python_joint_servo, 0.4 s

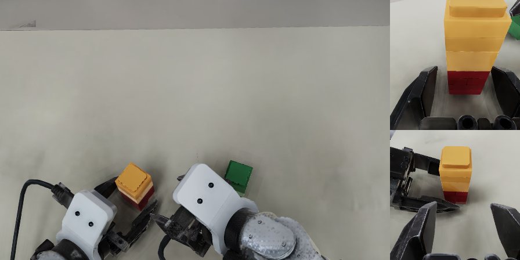R joints -22 -20 27 -38 16 64 22, 247 29 61, 41 72 -56, 86 -50 -1, 51. L joints 11 22 -10 -26 -10 20 -19, 263 80 21, 79 -52 -33, -55 -84 1, 52. Camera 84 -8 685, 38 2 -92, 6 -100 0
right.servo_j([-0.386, -0.351, 0.470, -0.659, 0.274, 1.117, 0.387])
right.gripper.move(0.051)
left.servo_j([0.194, 0.382, -0.169, -0.448, -0.167, 0.348, -0.336])
left.gripper.move(0.052)

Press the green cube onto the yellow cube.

right.servo_j([-0.264, -0.578, 0.257, -0.510, 0.341, 0.698, 0.704])
right.gripper.move(0.064)
left.servo_j([0.196, 0.386, -0.151, -0.488, -0.181, 0.387, -0.342])
